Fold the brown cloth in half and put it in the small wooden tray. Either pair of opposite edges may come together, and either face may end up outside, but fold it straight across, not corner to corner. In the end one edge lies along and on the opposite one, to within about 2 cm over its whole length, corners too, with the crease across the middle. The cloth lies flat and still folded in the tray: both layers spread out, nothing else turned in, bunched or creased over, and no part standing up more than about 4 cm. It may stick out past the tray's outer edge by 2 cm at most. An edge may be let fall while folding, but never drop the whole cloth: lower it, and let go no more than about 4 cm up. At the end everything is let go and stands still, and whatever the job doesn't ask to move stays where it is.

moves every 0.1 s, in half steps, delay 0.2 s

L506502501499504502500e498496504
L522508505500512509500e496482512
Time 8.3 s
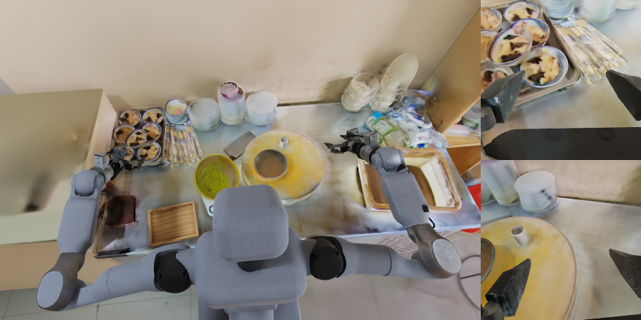C559 R602766435461559571588501548089e644725290 L379770416523560577596500471088e366729269

L542516507499522518500e490464522
L562528499495534527500e490448531
L569542485490544531500e491432538
L561554467487550536500e493416537
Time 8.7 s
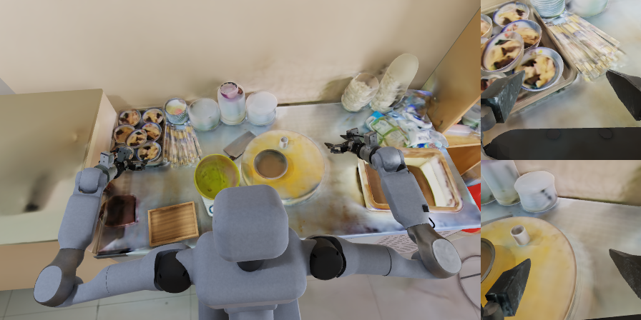C559 R602766435461559571588501548089e644725290 L387774417527564572589511457088e365722273

L541572440482554542500e500410534
L513576414476554544500e508398527
L479572391471552546500e515392522
L449566368465548545500e523396512
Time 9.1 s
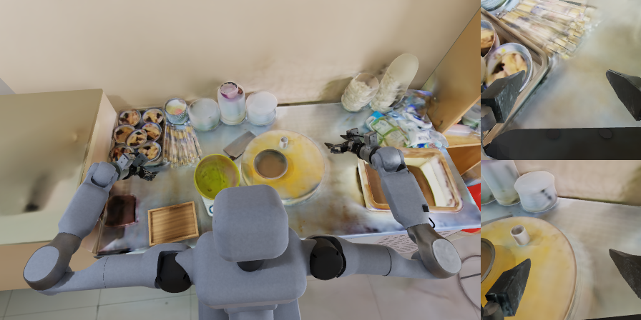C559 R602766435461559571588501548089e644725290 L395786406529581551559527424088e366704279

L423552352461542543500e529400505
L406532347461536538500e533408497
L401514351462528532500e534420491
L408500368468520526500e531436489
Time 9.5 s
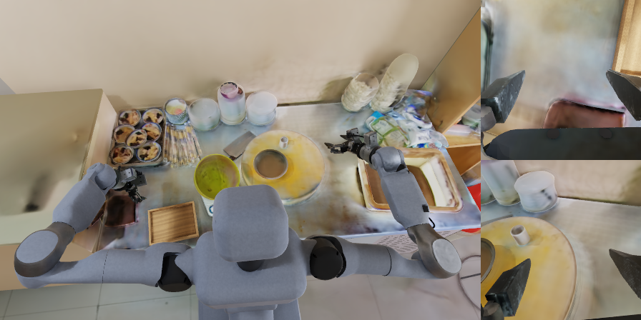C559 R602766435461559571588501548089e644725290 L380797376513597520523516404088e370684281

L428492397474514518500e525454491
L459492437484506512500e515472494
L483496477495502504500e506490497
L498500495
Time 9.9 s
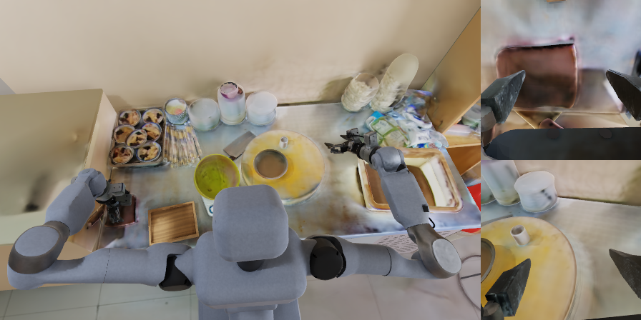C559 R602766435461559571588501548089e644725290 L365796355500600501511501401088e375673280

hold
hold
hold
L487526495500496500479
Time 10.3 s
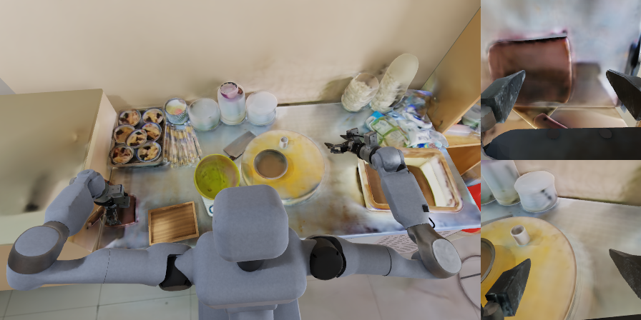C559 R602766435461559571588501548089e644725290 L365796354500600500511500401088e376673280

L476554489500494500479
L481552485497494501484
L481550485497494501473
L477552492500494500477
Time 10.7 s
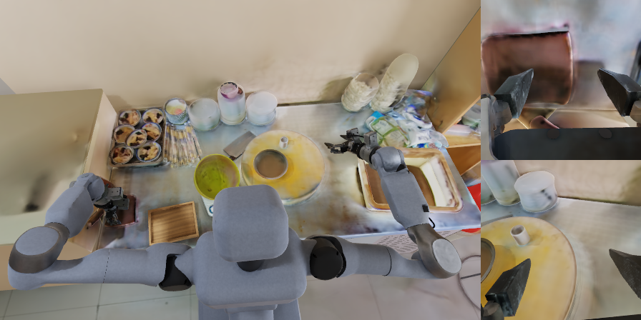C559 R602766435461559571588501548089e644725290 L362804353499600500514500401068e374677281

L480552487498494499484
L489528492498496499495
L491522495500496500485
L490526497500498500485
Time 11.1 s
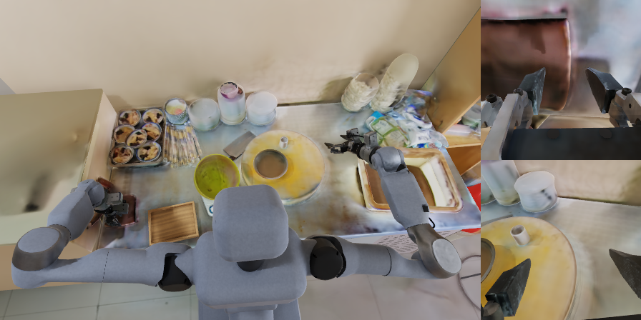C559 R602766435461559571588501548089e644725290 L358812351500600500517500401046e371682282

L492528493500498500489
L493522496
L494518494
L496516495498498499500
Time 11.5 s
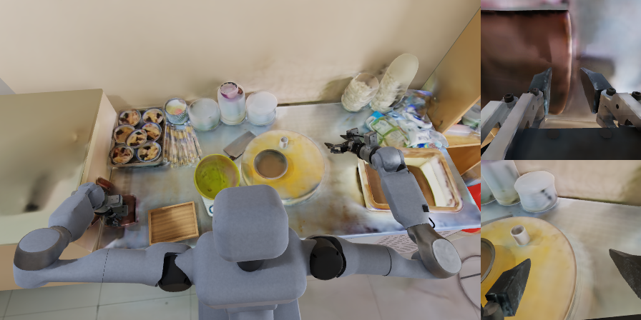C559 R602766435461559571588501548089e644725290 L356816351499600500518501402032e370685282

L497516496
L499516497
L501518498
L502514501
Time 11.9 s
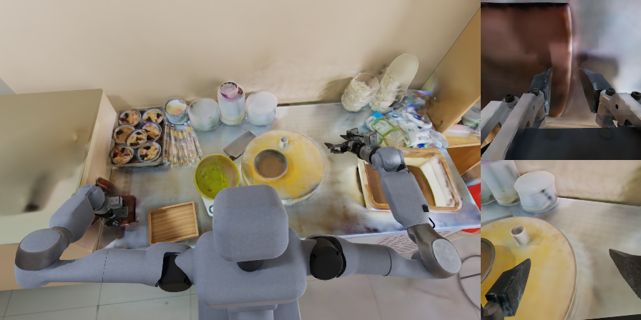C559 R602766435461559571588501548089e644725290 L356819350499600500519500402032e369687282

L502512496
L504510493
L504510493
L504510493
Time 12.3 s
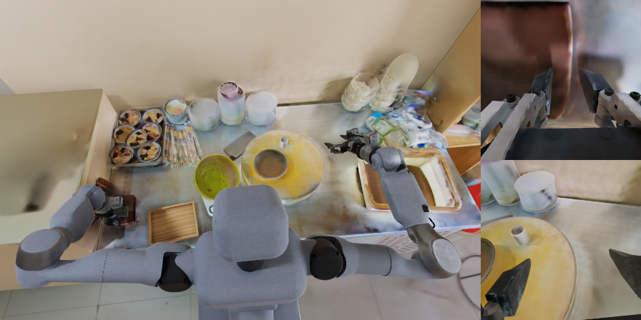C559 R602766435461559571588501548089e644725290 L355819351499600500519500402030e369688283

L504510493
L504510493
L504510493
L504510493
L504510493
L504510493
L504510493
L504510493
L504510493
L504510493498500499469
L504510493498500499469
L506510489498500499480
L504506493500500500492
L504504493498500499492
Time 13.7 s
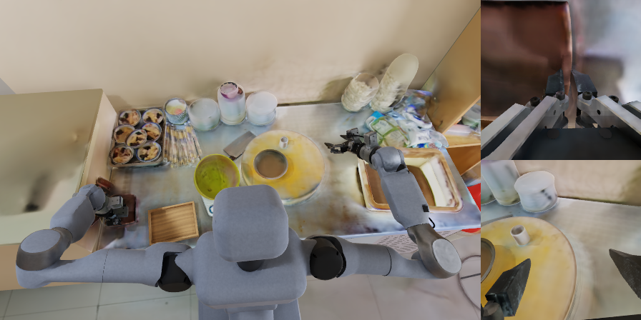C559 R602766435461559571588501548089e644725290 L355820351499600500519501402009e369688283

L503504495498500499492
L503504495
L503504495
L503504495
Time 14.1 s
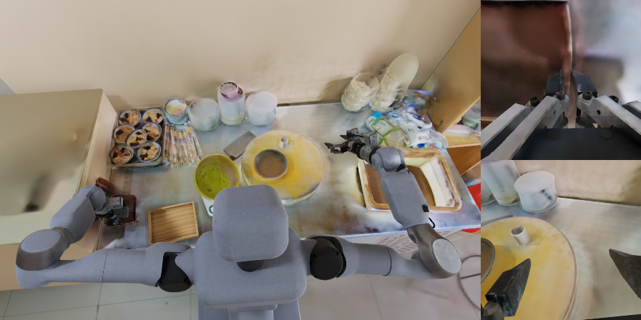C559 R602766435461559571588501548089e644725290 L355820351499600500519501402009e369688283

L502504496
L502504496
L503504495
L502502496
L502502496
L502504496
L502504496
L503502495
L502502496
L502502496
L501464512
L498426529
L495402556
L497400564505498503492
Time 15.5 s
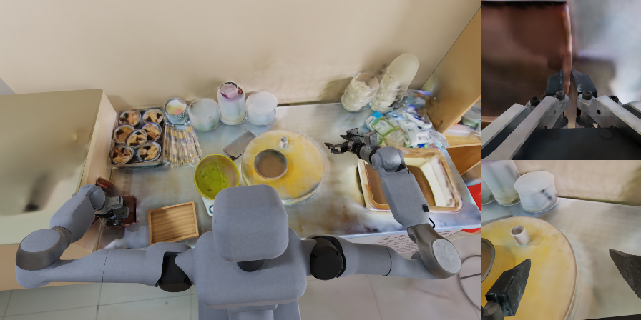C559 R602766435461559571588501548089e644725290 L356815351500600498519498402009e370686283

L508408566
L512414570504498502492
L531432565
L545446556502498501492
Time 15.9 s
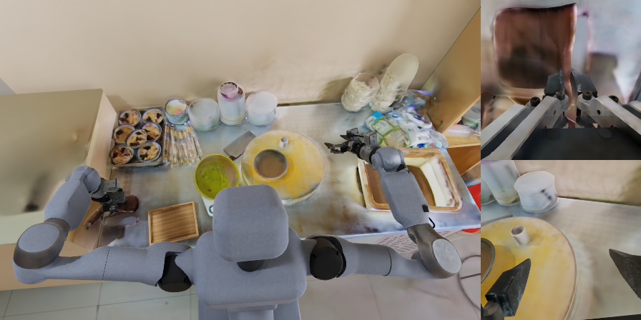C559 R602766435461559571588501548089e644725290 L358797363500600499521499402009e372680286

L562468540
L567482532
L563490523
L563492523
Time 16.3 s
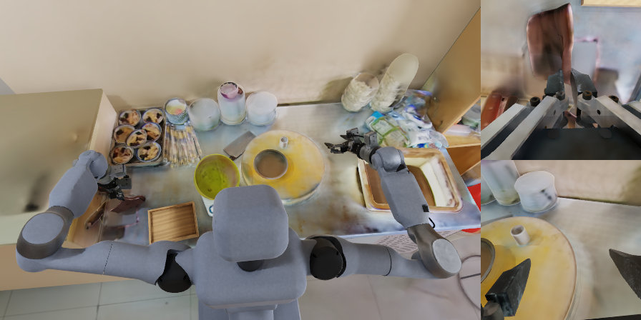C559 R602766435461559571588501548089e644725290 L370791371500600499523499403009e374677291

L566494524
L565494524
L566494522
L569494524
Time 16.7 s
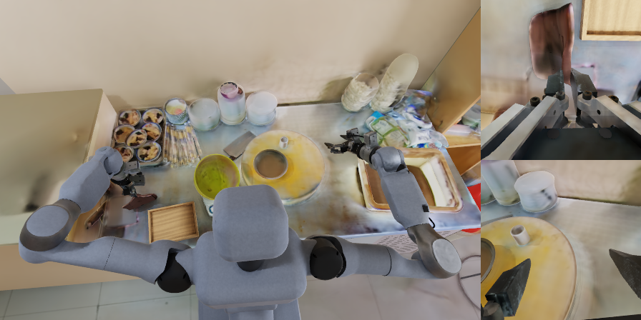C559 R602766435461559571588501548089e644725290 L382790374500600499523499403009e376674296

L567494523
L567494523
L569494524
L566494522
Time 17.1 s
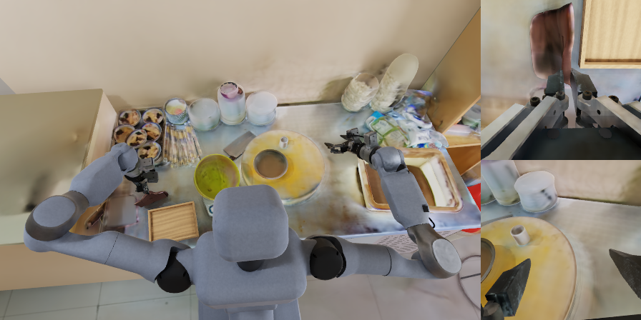C559 R602766435461559571588501548089e644725290 L396790378500600499523499403009e378671302

L566494517
L570492513e533470536
L556492510e534466530
L536490479
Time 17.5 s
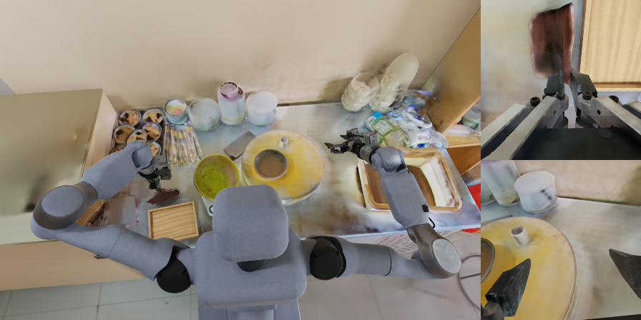C559 R602766435461559571588501548089e644725290 L410790380501600499523499403009e382669307

L533488452
L526486464
L516490461e520464472
L509492446e524458460
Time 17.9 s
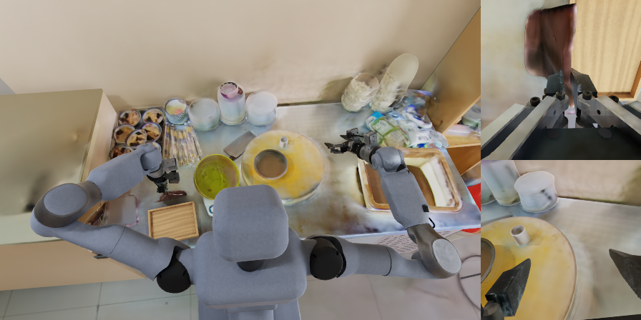C559 R602766435461559571588501548089e644725290 L416788374500600499522499402009e384664306

L507494440
L512504440497500501492
L513514439494500499492e517476484
L513516443494502499492e526470494
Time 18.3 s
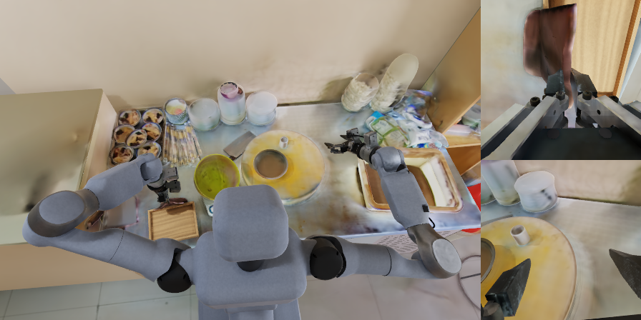C559 R602766435461559571588501548089e644725290 L418789362500600498523498403009e387659300

L508518443493502501492
L513522441494502499492
L513522446495500497492e516482500
L513524446494500499492e522478505
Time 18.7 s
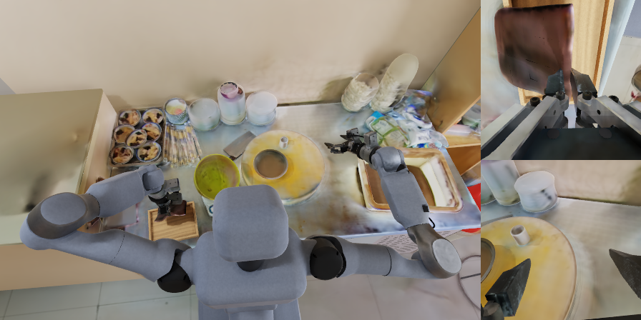C559 R602766435461559571588501548089e644725290 L420793349501600492522492403009e389656298

L510526444
L513526446496502500492
L509514466e517486511
L505512478498500499492e524480518
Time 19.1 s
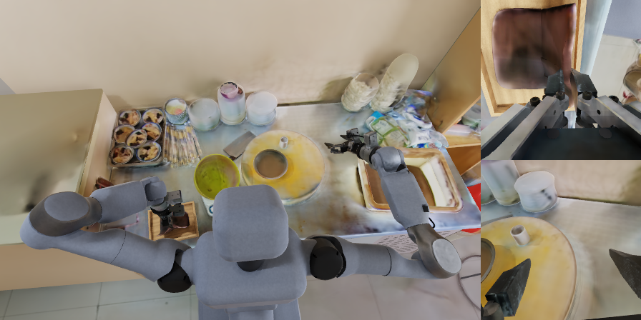C559 R602766435461559571588501548089e644725290 L423799337502599488522488403009e391654299

L502514476
L505514473497500501492
L506510481
L505508487498502499492e517490516
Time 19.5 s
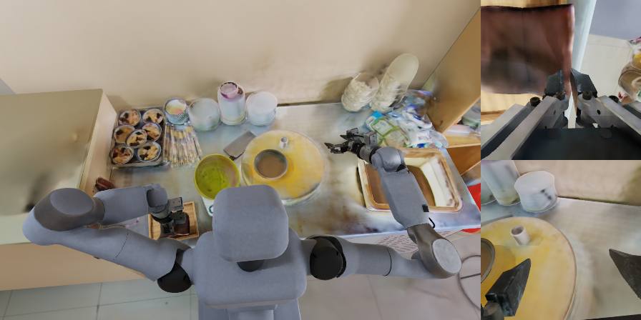C559 R602766435461559571588501548089e644725290 L424802332502599486523486404009e393653301

L504506488e520486518
L499506490
L501506489
L503506490
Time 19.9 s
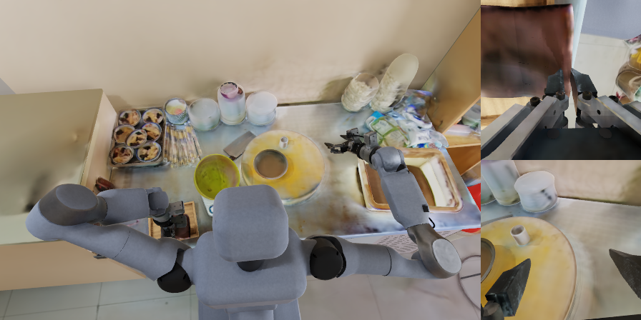C559 R602766435461559571588501548089e644725290 L425804329503599485522485404009e394652303

L504504493498500499492e511492513
Le514492512
L494498506
L496498507
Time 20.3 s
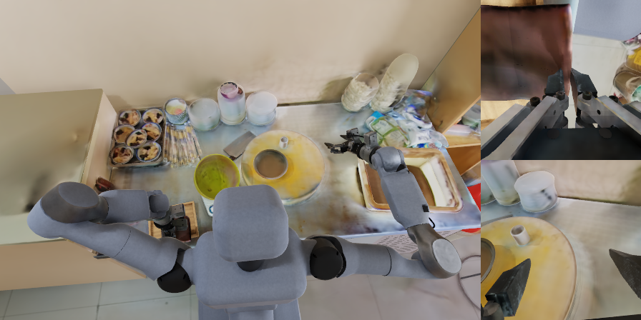C559 R602766435461559571588501548089e644725290 L426805326504599484522483404009e395652304

L498498508
L499498506
L499498506
hold
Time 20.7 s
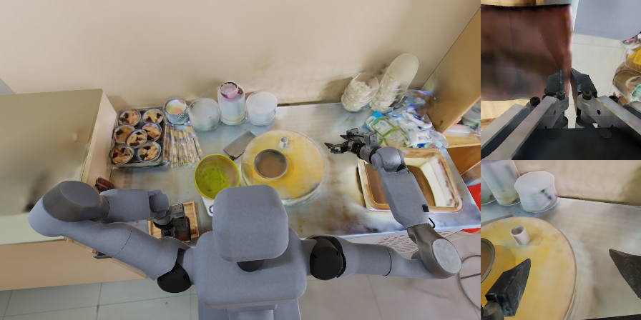C559 R602766435461559571588501548089e644725290 L426805327503599484522484404009e396652305

hold
L493480526488496498492
L486460551473494495492
L474470582475496496492
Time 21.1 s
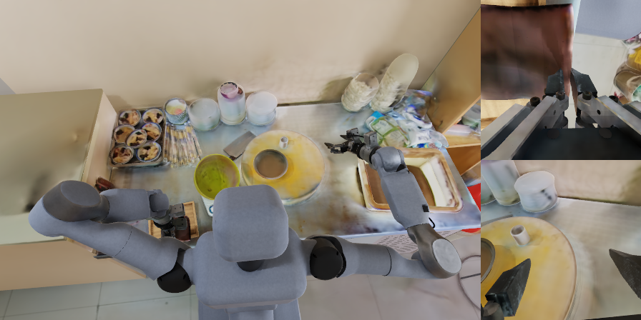C559 R602766435461559571588501548089e644725290 L426803327505598479523478405009e397652308

L476484582476498494492
L481492569479500493492
L479506568478500495492
L480518566475500496492
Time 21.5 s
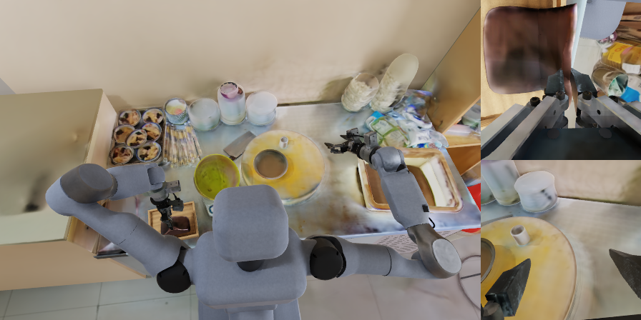C559 R602766435461559571588501548089e644725290 L422797341510592461523460411009e401656322

L482522563478500495492
L486526551482500495492
L488528539484498496492
L491526529486498497492
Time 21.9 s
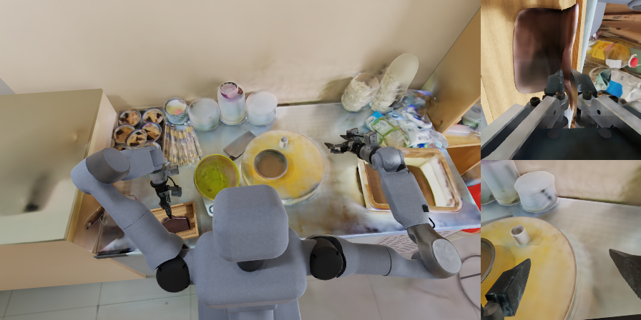C559 R602766435461559571588501548089e644725290 L419800353513584447520445419009e404666338

L492522523488500498492
L493516517490500497492
L496514512492500498492
L497514510492500498492e526526532
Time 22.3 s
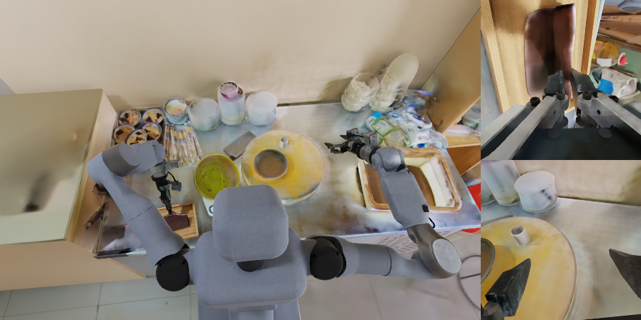C559 R602766435461559571588501548089e644725290 L418804358516578440519438424009e406675348

L498514508490500497492e529526534
L491514504488500501492
L493516505491500500492
L497512505494500499492
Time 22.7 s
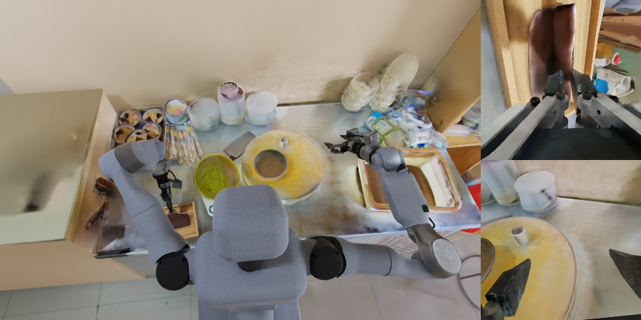C559 R602766435461559571588501548089e644725290 L417806360517574435519433429009e409680353

L499506502
hold
L500500496
L500500496
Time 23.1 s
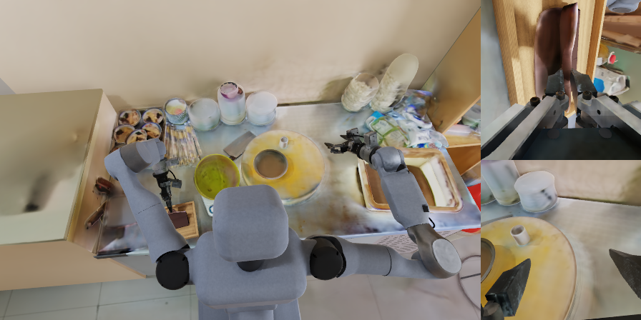C559 R602766435461559571588501548089e644725290 L417808361517572433519431430009e411684355

L502500496e509500505
Le509500505
L496502498
hold
hold
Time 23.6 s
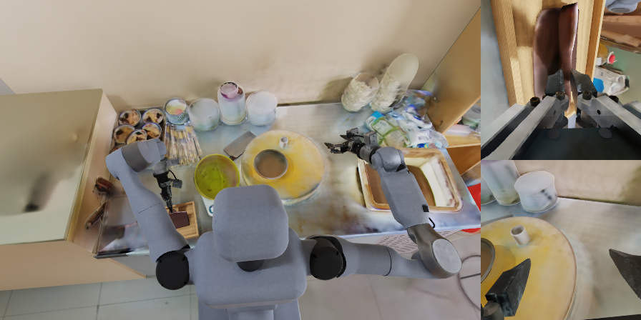C559 R602766435461559571588501548089e644725290 L417807361517572433518431430009e411684356

hold
L500500500500500500514
L502500501500500500514
L502500501500500500511
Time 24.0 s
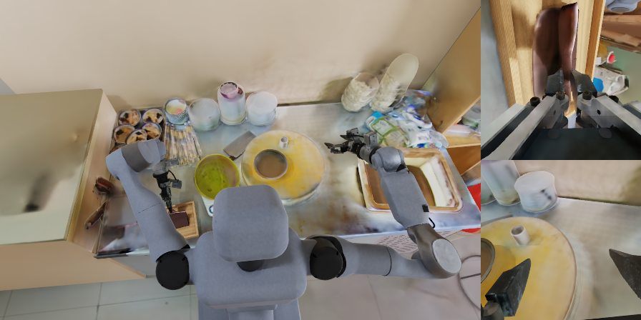C559 R602766435461559571588501548089e644725290 L417808360517572433518430431010e411684356

hold
hold
hold
hold
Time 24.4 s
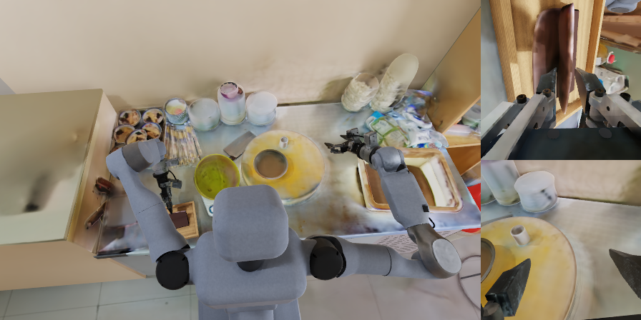C559 R602766435461559571588501548089e644725290 L417808360517572433518430431021e411684356

L496484512504500500518
L493466526510500503518
L493430530519500506535
L494406524524500506526
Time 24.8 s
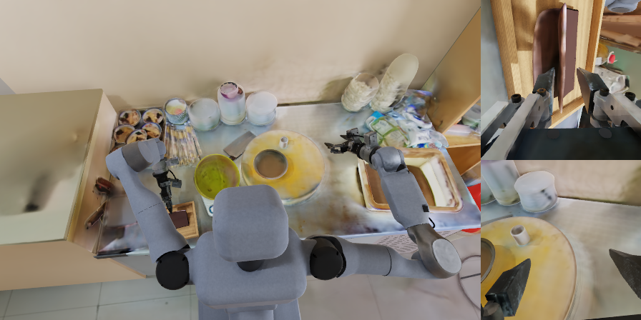C559 R602766435461559571588501548089e644725290 L416805363517574435519433429035e411679353

L498390512530500507540
L498388504536500508532e519370390
L501430494520500504521e518420428
L500476491504500502508
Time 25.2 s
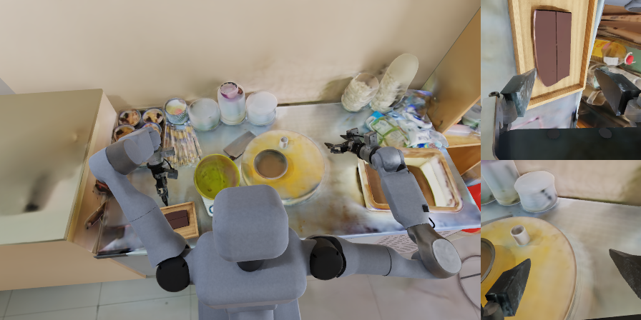C559 R602766435461559571588501548089e644725290 L415785367512587453522451415080e412662341

L500500491
hold
hold
hold
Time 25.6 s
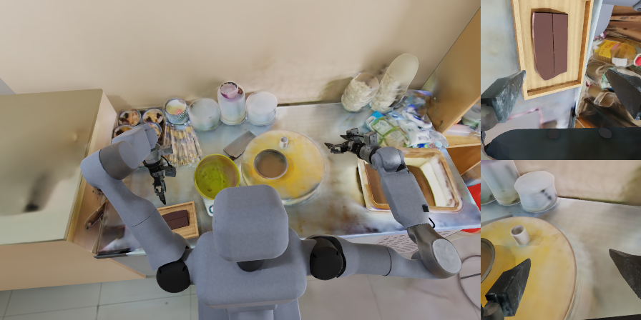C559 R602766435461559571588501548089e644725290 L415782366511588455522453415087e414655335

hold
hold
hold
hold
hold
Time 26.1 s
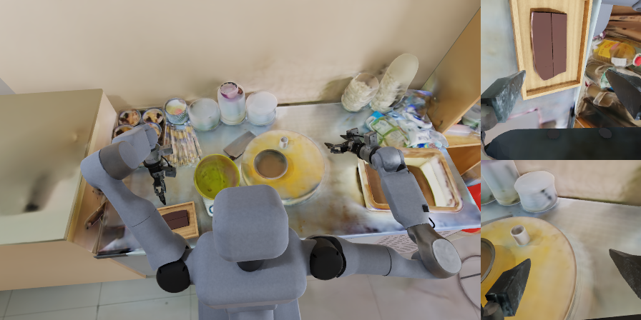C559 R602766435461559571588501548089e644725290 L415782366511588454522453415087e414655335

hold
hold
hold
hold
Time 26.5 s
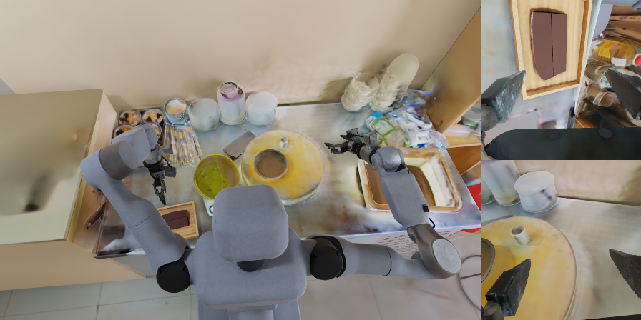C559 R602766435461559571588501548089e644725290 L415782366512588454522453415087e414655335

hold
hold
hold
hold
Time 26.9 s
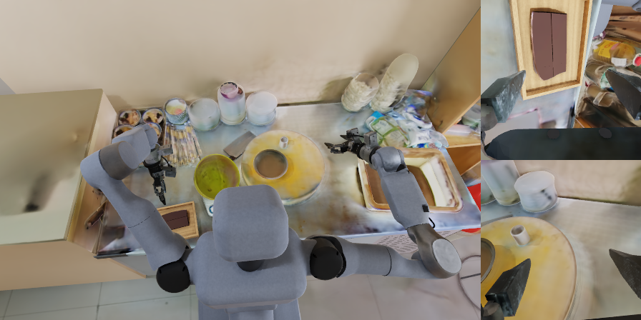C559 R602766435461559571588501548089e644725290 L415782366512588454522453415087e414655335

done
